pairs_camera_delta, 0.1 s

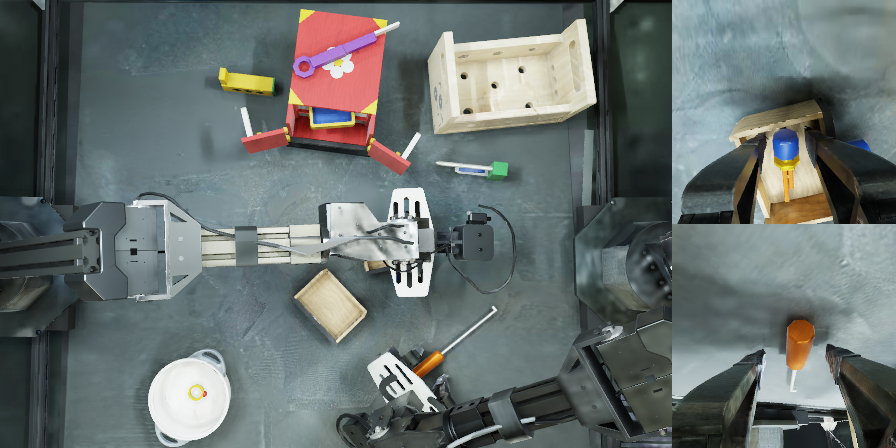R 140 215 924, 35 -24 90, -63 -78 4, 43. L 109 27 934, 16 5 99, 4 100 -6, 28. Camera 952, 2 -7 -100

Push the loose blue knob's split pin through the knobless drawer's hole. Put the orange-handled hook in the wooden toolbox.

R: position x=+0 y=+0 z=+0 rotation rx=+0.0 ry=-0.1 rz=+0.0 grip=-4 | L: position x=-1 y=+0 z=+1 rotation rx=+0.0 ry=-0.1 rz=+0.1 grip=-4
